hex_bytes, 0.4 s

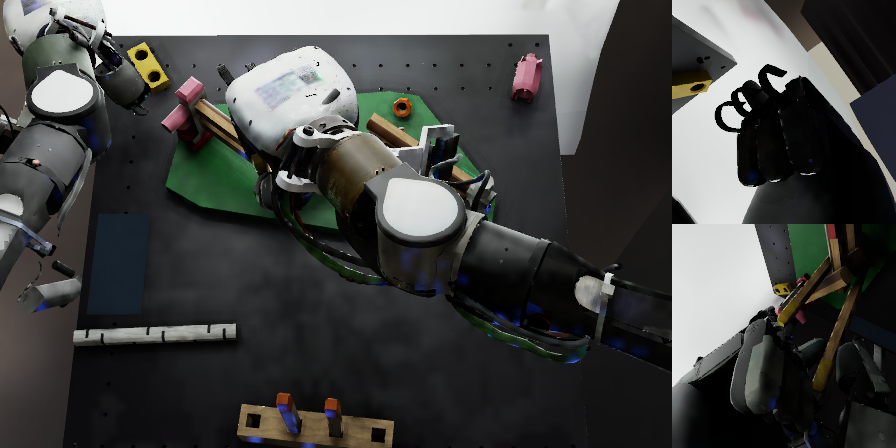R -87 710 339, -70 71 -13, 33 15 -93, 9, tips 41 87 63, 42 52 68, 23 74 2, 36 73 -13, 47 71 -29. L -266 808 518, 40 84 38, -59 -8 81, 67, tips 33 -119 79, 30 -26 83, 25 -73 17, 41 -70 5, 56 -67 -8. Camera 854, -3 93 37, 100 3 0

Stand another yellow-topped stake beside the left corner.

800800800800800800FFF8008008008008008008008008008008008008008008007947E08958336886F33B9800800800800800800800800800800800800800800800
